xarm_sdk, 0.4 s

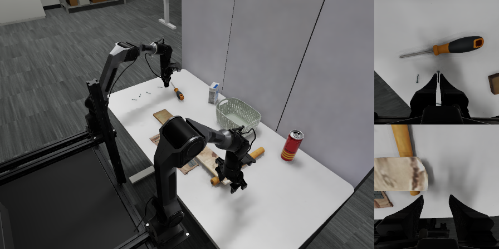R 259 -307 72, -1 1 -100, -1 -100 -1, 56. L 437 418 59, -1 0 -100, -42 -91 1, 5. Camera -171 -643 840, 43 61 -67, 82 -58 1
right.set_servo_cartesian([259.0, -306.5, 72.4, -179.7, 0.4, -0.7])
right.set_gripper_position(477)
left.set_servo_cartesian([436.9, 418.5, 58.6, 179.6, 0.4, -25.1])
left.set_gripper_position(43)

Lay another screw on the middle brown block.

right.set_servo_cartesian([259.2, -306.6, 72.5, -179.7, 0.4, -0.7])
right.set_gripper_position(473)
left.set_servo_cartesian([438.5, 418.1, 65.1, 180.3, 0.3, -25.2])
left.set_gripper_position(0)
